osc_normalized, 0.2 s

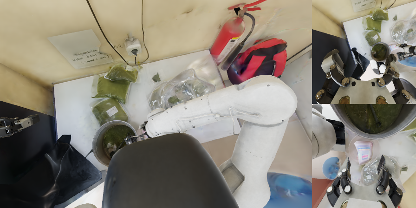R 247 7 168, -1 26 -97, 99 17 3, 85. L 361 350 515, 54 -15 -83, -26 -97 1, 120. Camera 175 -18 951, 27 -7 -96, -25 -97 0

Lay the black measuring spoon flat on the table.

[-0.022, 0.309, 0.017, 0.034, 0.025, 0.190, -0.13, 0.000, 0.000, 0.000, 0.000, 0.000, 0.000, -1.00]
